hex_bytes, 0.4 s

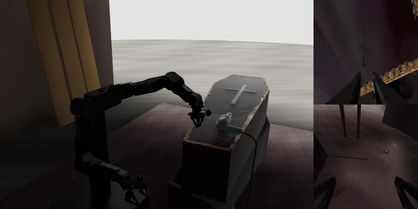R -80 1044 1283, 67 52 -52, -54 -13 -83, 99. L 265 723 1597, 14 98 -15, -75 0 -67, 20. Base. Camera 774, 0 34 94, 100 0 0

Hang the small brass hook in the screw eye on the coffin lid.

80080080080080080002981982B8C77C97667F5CC3800800800
